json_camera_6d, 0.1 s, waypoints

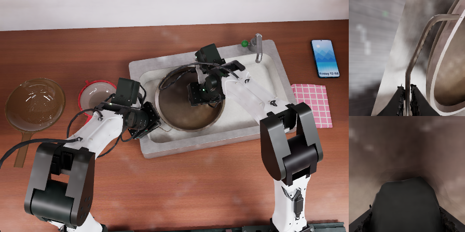R 77 -57 947, -25 19 95, 95 -16 28, 47. L -55 23 918, 49 12 86, 72 -61 -33, 4. Camera 909, -1 -38 -93
{"right": {"position": [0.077, -0.057, 0.947], "rotation": [-0.199, -0.970, 0.138, 0.948, -0.155, 0.277], "gripper": 0.047}, "left": {"position": [-0.055, 0.023, 0.918], "rotation": [-0.490, -0.781, 0.387, 0.719, -0.613, -0.327], "gripper": 0.004}}

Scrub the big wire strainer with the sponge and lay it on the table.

{"right": {"position": [0.107, -0.090, 0.939], "rotation": [-0.202, -0.973, 0.108, 0.952, -0.170, 0.254], "gripper": 0.006}, "left": {"position": [-0.055, 0.024, 0.918], "rotation": [-0.490, -0.783, 0.384, 0.720, -0.612, -0.328], "gripper": 0.000}}
